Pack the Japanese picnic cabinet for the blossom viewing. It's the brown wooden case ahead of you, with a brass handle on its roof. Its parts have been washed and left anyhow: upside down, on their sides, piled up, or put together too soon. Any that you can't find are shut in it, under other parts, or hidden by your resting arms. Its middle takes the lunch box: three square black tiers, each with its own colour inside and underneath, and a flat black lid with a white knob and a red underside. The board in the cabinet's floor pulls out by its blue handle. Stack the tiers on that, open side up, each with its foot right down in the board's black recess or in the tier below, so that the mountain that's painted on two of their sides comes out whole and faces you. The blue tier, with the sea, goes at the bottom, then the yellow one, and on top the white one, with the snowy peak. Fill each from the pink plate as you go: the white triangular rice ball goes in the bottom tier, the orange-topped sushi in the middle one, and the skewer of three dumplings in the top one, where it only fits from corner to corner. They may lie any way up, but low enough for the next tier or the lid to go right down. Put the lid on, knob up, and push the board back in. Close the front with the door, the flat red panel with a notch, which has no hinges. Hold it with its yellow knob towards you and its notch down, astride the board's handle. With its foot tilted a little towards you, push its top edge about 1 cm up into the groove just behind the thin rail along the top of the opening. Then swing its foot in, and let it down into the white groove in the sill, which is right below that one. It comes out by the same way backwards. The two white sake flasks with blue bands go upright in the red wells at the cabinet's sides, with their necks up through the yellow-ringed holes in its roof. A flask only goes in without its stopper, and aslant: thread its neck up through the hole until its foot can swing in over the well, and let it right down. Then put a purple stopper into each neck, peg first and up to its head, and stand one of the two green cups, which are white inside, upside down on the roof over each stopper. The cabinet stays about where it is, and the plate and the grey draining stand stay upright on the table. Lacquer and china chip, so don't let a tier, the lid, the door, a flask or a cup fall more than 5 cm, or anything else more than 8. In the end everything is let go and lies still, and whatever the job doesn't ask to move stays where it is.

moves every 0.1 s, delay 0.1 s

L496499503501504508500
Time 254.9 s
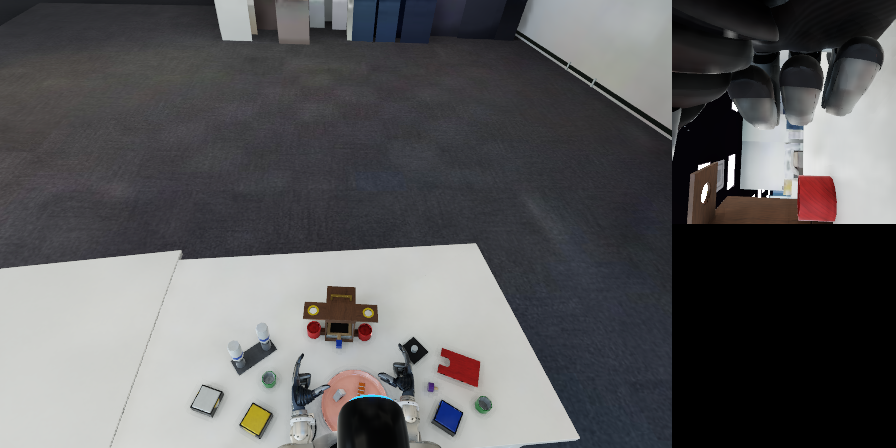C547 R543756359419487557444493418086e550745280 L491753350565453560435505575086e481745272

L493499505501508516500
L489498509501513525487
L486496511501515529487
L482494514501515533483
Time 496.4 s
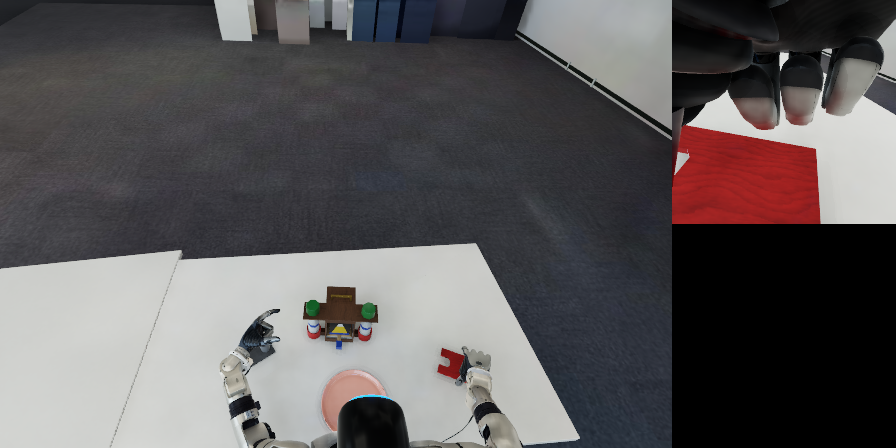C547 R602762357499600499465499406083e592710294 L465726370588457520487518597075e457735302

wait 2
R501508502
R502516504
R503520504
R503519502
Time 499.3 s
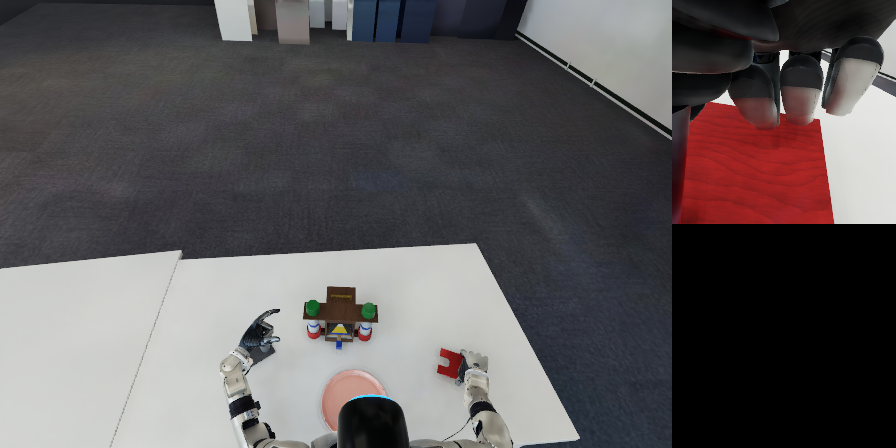C547 R604769359499600499466499406076e589714297 L465726370588457520487518597075e457735302

R499477501
R498483501
R497493501
R498499501
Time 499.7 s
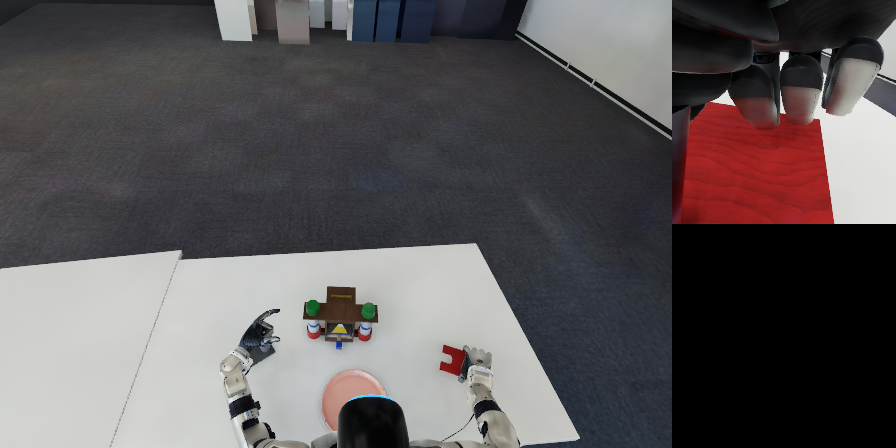C547 R604763359500600499466499406076e591711295 L465726370588457520487518597075e457735302

hold
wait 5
R493495503502499503490 L516494501503504503500
R485489506504498507490 L532489502508508505500
R467490511508495515490 L549484501512511507486
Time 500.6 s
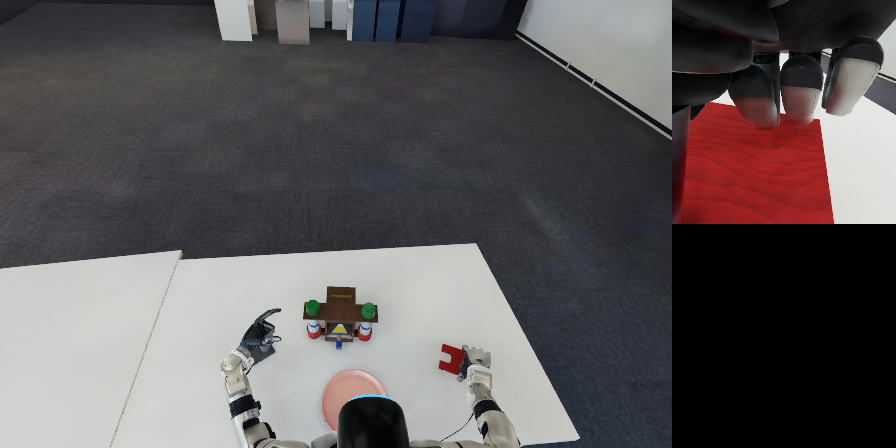C547 R602762359497600500466499406076e591711295 L467725371589458517489516598075e458735302

R453493515510493521490 L556482498514512507486
R442493518513492526490 L558480493516513506480
R436492519515492529490 L558479490517514505486
R435486516516493532490 L557479486517514503481
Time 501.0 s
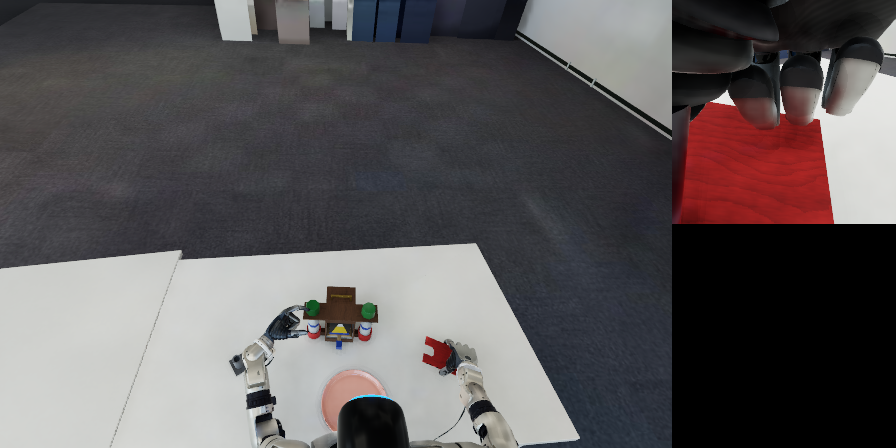C547 R586760363472595510472502404076e590713295 L486718370593463496504499600052e463737306

R435481515517493533490 L557478483517514501487
R438472511518493534490 L552483483513511500500
R439467508518492535490 L547489485509508500500
R443458503518492536490 L537494488505504500500
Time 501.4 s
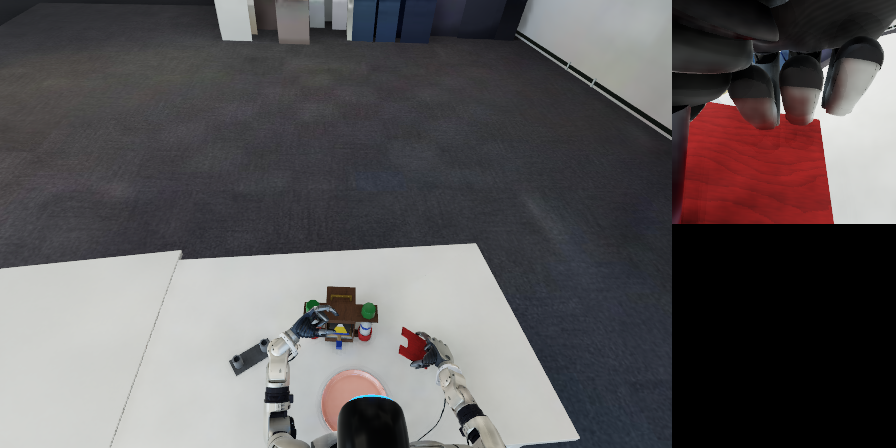C547 R564755367436574522477508403076e587720294 L505711366591467476519482597036e470738308

R445453499518492536490 L529497490503502500500
R450448494518492536490 L517499494
R453445491518491536490 L508501497
R457442489517491536490 L504501499
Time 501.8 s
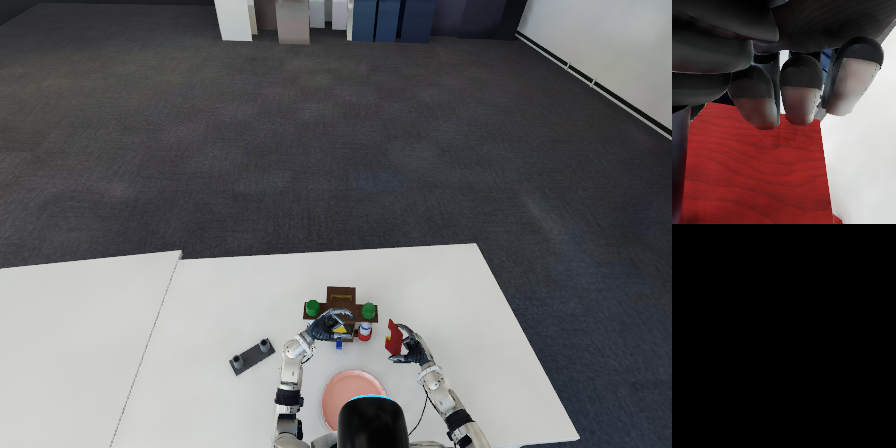C547 R546740366410535525480517404076e583727293 L513710363591468473521478595036e474739308

R458442486516491536490 L503501499
R461447487512492534490e476522503 L503501500
R463453487510492531490e474521506 L503501499
R471465491506493523490 L502501500
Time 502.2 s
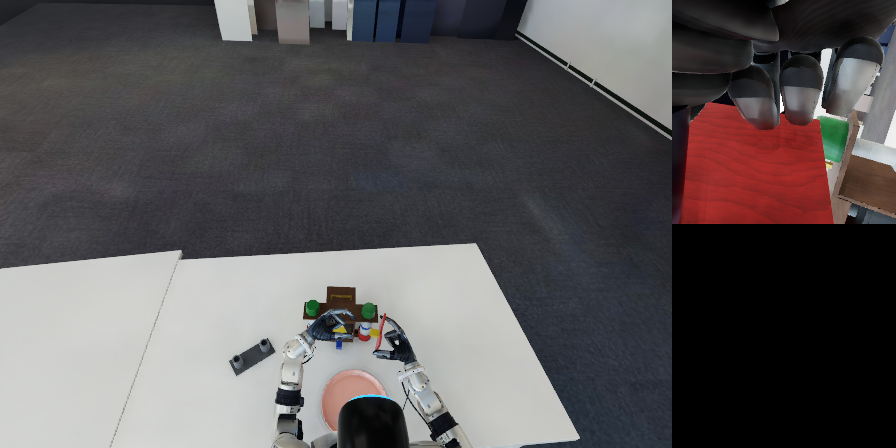C547 R532722363402491519479523405076e577734293 L514710363591468472521478595036e474739308

R476474492504494516490
R484485494502495509490
R489492495501496505490
R493495496501497503490
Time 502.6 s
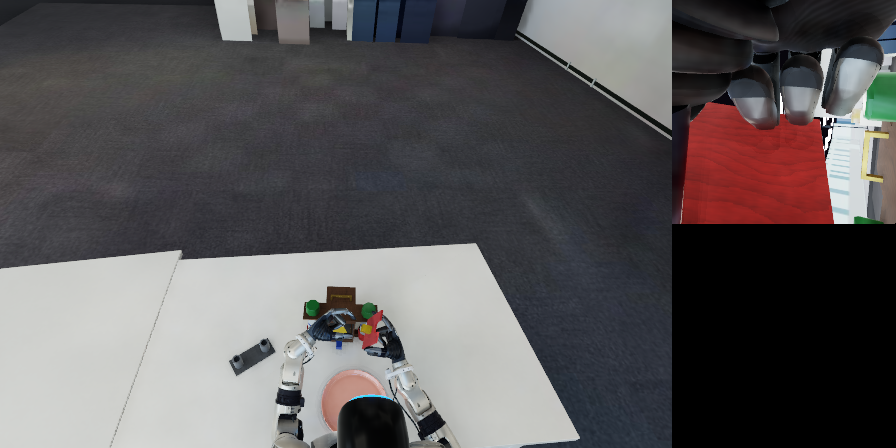C547 R526715361405474515479523405076e572737295 L514710363591468472521478595036e474739308

R494496496501498502490
R494496496501498502490
R494495496501498502490
R495497497
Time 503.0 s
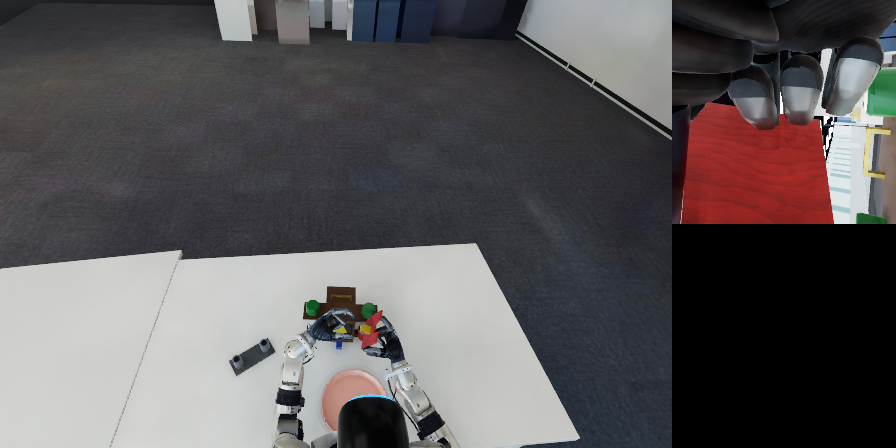C547 R525714361405473514480523405076e572737295 L514710363591468472521478595036e474739308

R497498499
hold
hold
hold
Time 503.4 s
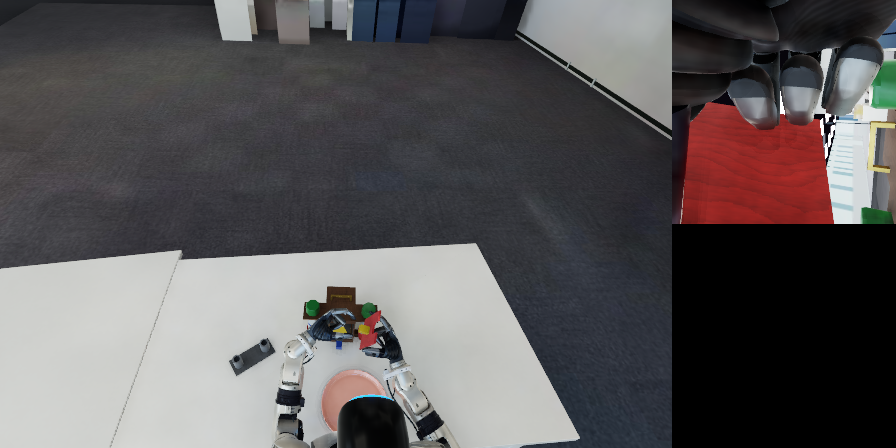C547 R524714360405472513481523405076e571737295 L514710363591468472521478595036e475739308

hold
L508500498
L515500497
L518500496500501500500
L516501496
L513501497
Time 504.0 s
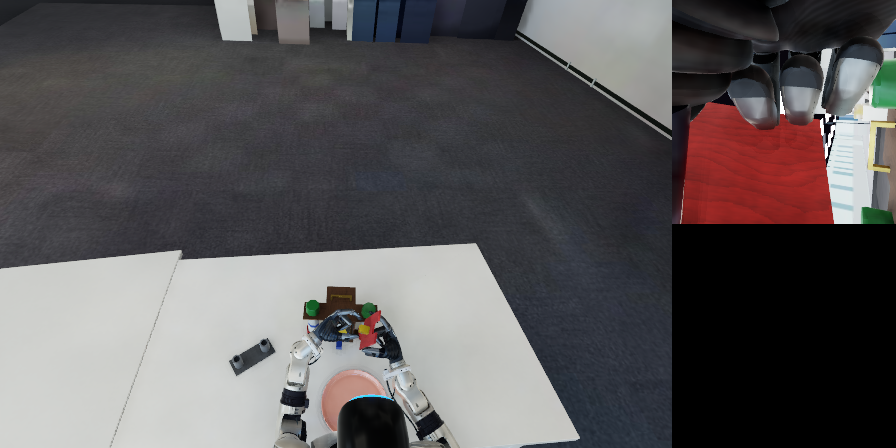C547 R524714360405472513480523405076e571737295 L519710362590467472522478595036e477740308

L510500497
L506501498
L504500499
L502500499500501500466
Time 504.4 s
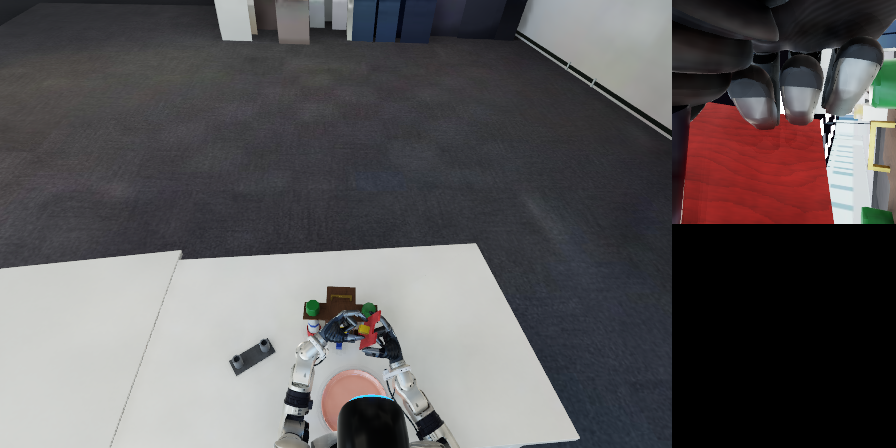C547 R524714360405472513480523405076e571737295 L522710362590467472522478595036e478740308

L501500499500501500466
L500500500500500500487
L500500500500500500487
L500500500500500500487
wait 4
R500500499500500500514
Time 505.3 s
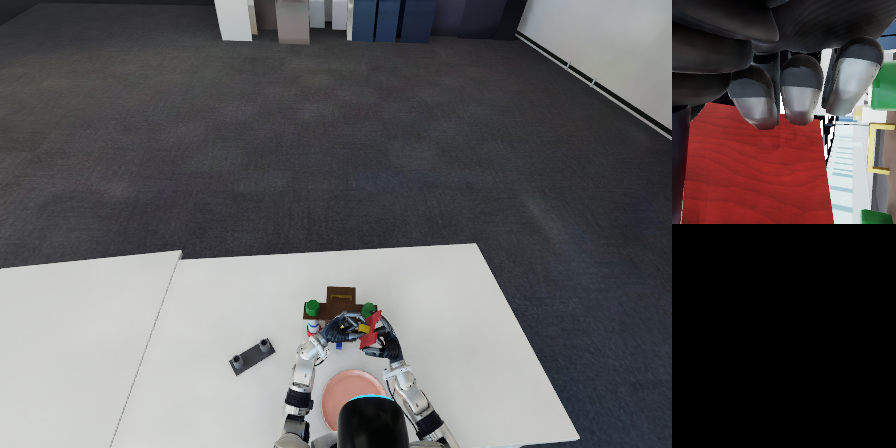C547 R524714361405472514480523405076e571737295 L523710361590467471523478595017e478740308

R500500500500500500512
R507501500500500500510
R514504502
R524506503
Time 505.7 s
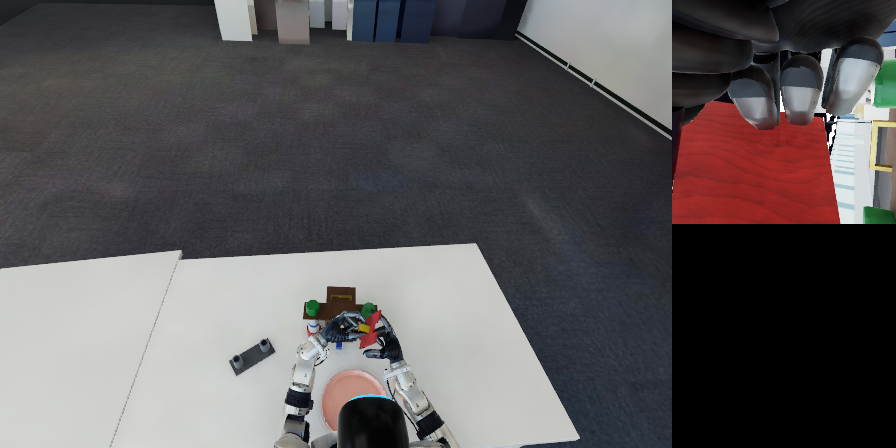C547 R525714360405472512481523405083e572737295 L523710362590468471522478595017e478740308

R530507504
R536505504 L501501499506499509490
R540503504 L502502498512497518490
R537495500 L502503498518496526490
